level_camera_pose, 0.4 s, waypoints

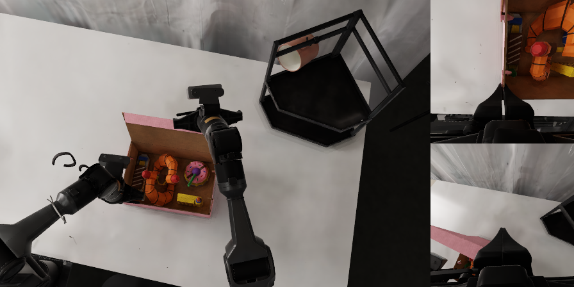R -33 992 374, -23 76 61, 97 15 18, 0. L -268 1177 188, 1 100 -1, 99 -1 -16, 5. Camera 1272, 0 96 28, 100 0 0
R492748343477576561597515518000 L433794297501600499599499484005

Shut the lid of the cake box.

R495751343479579558598514515000 L433794297501600499599499484000
